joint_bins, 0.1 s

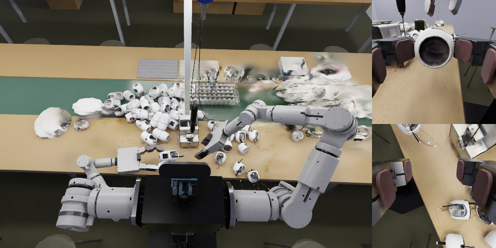R joints 33 66 131 102 -47 35 -20, 379 -99 198, 8 37 -92, 89 -44 -9, 91. L joints -88 -105 58 -114 -80 117 75, 359 119 131, 18 -98 -8, -98 -18 1, 46. Camera -190 8 1415, 52 -1 -85, 2 -100 2

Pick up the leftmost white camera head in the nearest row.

130 137 120 119 135 132 146 230 130 130 128 137 129 125 137 78
